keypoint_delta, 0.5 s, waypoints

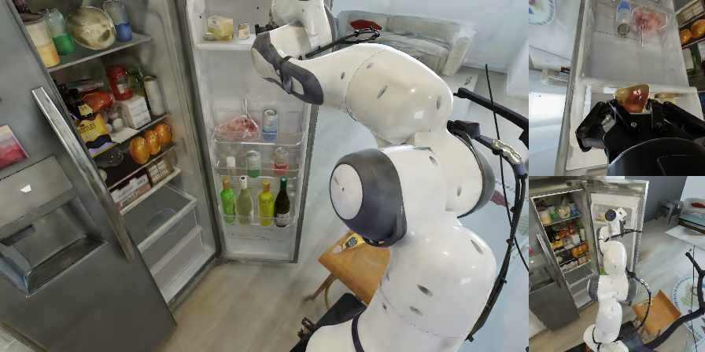R 37 253 922, -10 52 85, -99 3 -13, 58. Camera 1756, 0 66 75, 100 0 0

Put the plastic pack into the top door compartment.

R501498569464494498539491509
